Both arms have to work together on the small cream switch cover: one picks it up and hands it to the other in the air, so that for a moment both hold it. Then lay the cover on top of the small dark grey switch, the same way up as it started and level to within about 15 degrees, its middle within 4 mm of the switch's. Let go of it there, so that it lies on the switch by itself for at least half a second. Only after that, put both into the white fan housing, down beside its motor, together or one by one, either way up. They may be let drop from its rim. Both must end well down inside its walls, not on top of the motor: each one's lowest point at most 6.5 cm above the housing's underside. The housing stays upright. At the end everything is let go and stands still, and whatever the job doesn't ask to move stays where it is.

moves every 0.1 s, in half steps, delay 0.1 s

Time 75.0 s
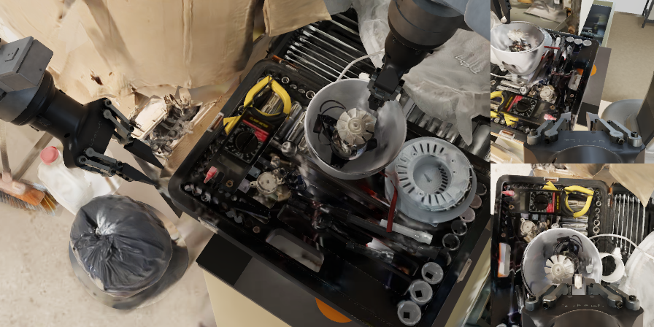C566 R541680353493600502548501588016e571560276 L470681325566572480470500404023e362618272

R498516520
R497510514
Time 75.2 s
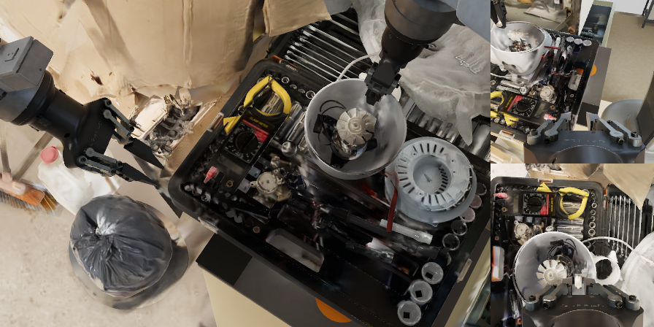C566 R541682355493600502549501587016e570562278 L470681325566572480470500404023e362618272

R501504508
R502500504
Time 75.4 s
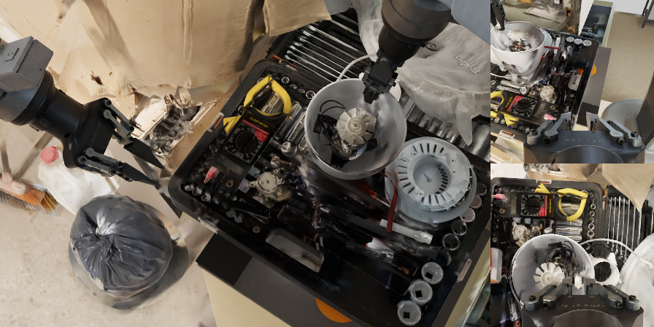C566 R540682356493600503549501587016e570562278 L470681325566572480470500404023e362618272

hold
hold
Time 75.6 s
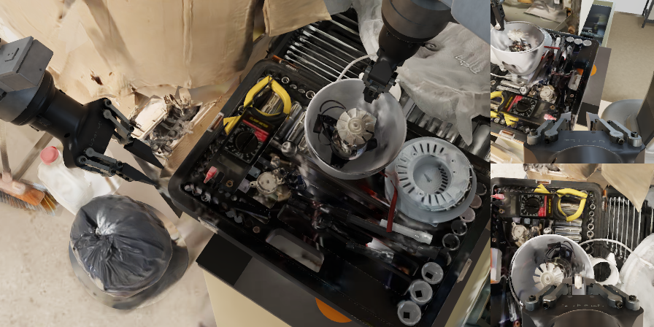C566 R541682356493600503549501587016e570562279 L470681325566572480470500404023e362618272

R501500502501500502514
R501500502501500502512
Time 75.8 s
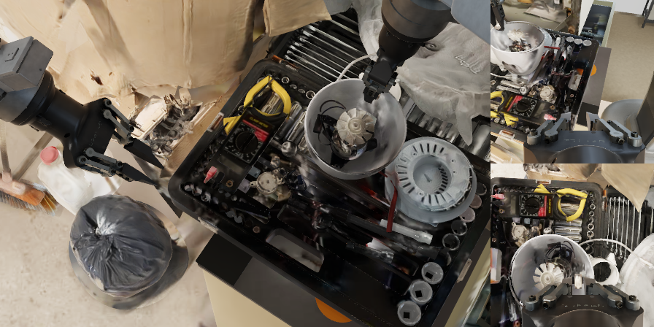C566 R540682356493600503549501587019e570562278 L470681325566572480470500404023e362618272

R503500501500500500509
hold
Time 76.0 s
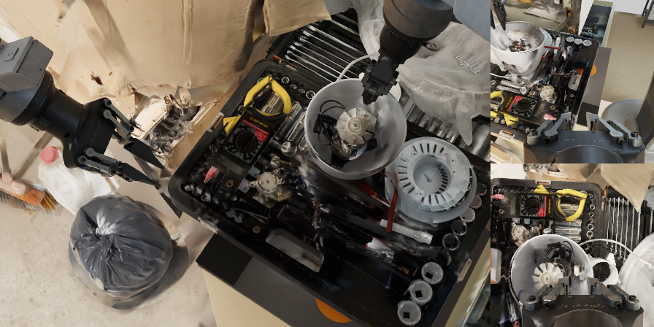C566 R541682356493600503549501587028e570562278 L470681325566572480470500404023e362618272

hold
hold
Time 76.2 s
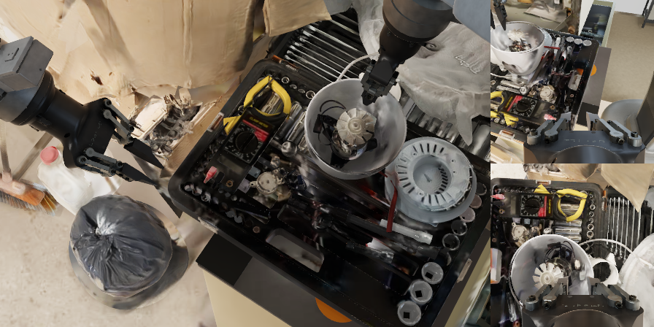C566 R541682356493600503549501587028e570562278 L470681325566572480470500404023e362618272

hold
hold
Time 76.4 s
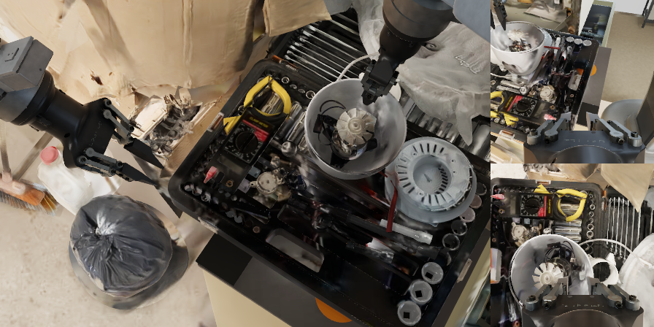C566 R541682356493600503549501587028e570562278 L470681325566572480470500404023e362618272

hold
R500480500
R500460500
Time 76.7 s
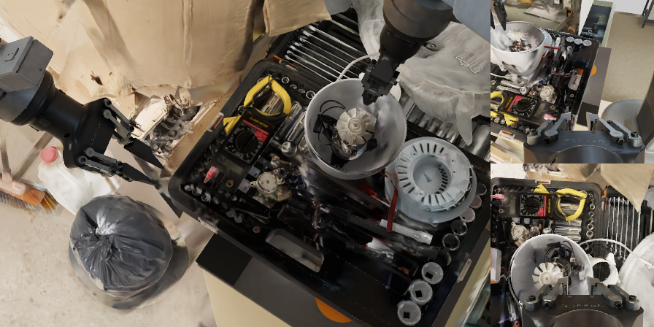C566 R541682355493600502548502587028e570562278 L470681325566572480470500404023e362618272

R507434486
R512422467
